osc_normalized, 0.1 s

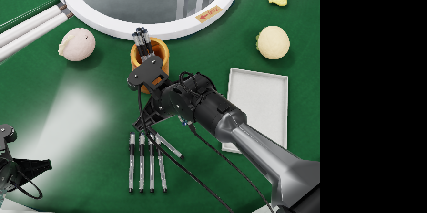R 380 -12 128, 38 28 -88, -69 72 -7, 23. L 227 286 76, 23 12 -97, -30 95 5, 9. Camera 7 -9 850, 45 -1 -89, 0 -100 2

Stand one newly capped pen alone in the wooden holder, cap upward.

[-0.022, 0.008, -0.045, -0.062, 0.074, 0.026, 0.45, 0.000, 0.000, 0.000, 0.000, 0.000, 0.000, 0.78]
